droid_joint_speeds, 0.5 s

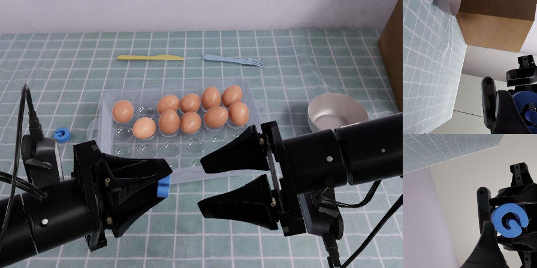R joints 28 84 -54 86 61 83, 216 40 235, -6 95 -31, -96 3 28, 58. L joints -14 53 -33 -83 45 6, 227 102 229, 48 -84 -25, 21 -17 96, 31. Camera 48 48 543, 61 1 -79, 0 -100 -2

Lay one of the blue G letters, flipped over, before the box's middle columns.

[0.18, 0.12, -0.07, 0.12, -0.16, -0.05, 0.43, 0.00, 0.00, 0.00, 0.00, 0.00, 0.00, 0.74]
